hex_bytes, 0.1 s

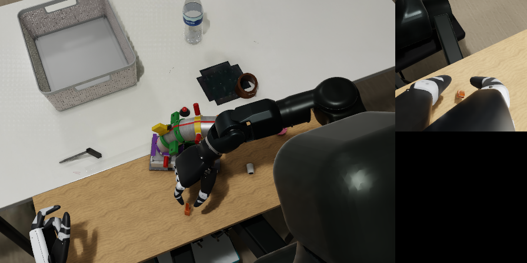R -22 988 333, -12 79 -60, -99 -8 9, 23, tips -21 52 217, -14 92 210, -21 60 145, -42 70 137, -64 81 133. L -286 858 277, 39 -67 63, -79 11 61, 17, tips 24 99 183, 18 138 181, 26 99 132, 45 106 120, 66 117 112. Camera 1107, 0 88 48, 100 0 0

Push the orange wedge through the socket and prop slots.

7AC8008288097D6800CDF8008008008008008008008008008008008008008008008147F180B8198157F2C26800800800800800800800800800800800800800800800
